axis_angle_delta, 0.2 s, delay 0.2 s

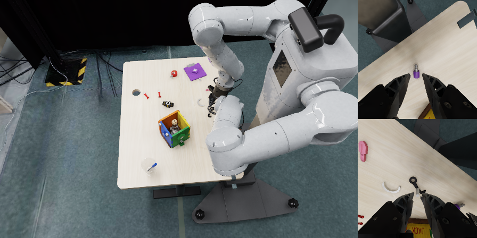R 198 -178 53, 22 12 -97, -50 87 0, 21. L 191 -8 55, 0 -1 -100, 56 83 0, 28. Camera 428 470 1071, -4 -50 -86, -100 9 0

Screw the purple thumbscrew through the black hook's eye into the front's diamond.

right position: 0.0 0.0 0.0; rotation: 0.26 -0.41 -0.87 0.1; gripper: 2.2
left position: -0.1 0.0 -2.3; rotation: 0.40 -0.04 0.91 1.1; gripper: 2.9
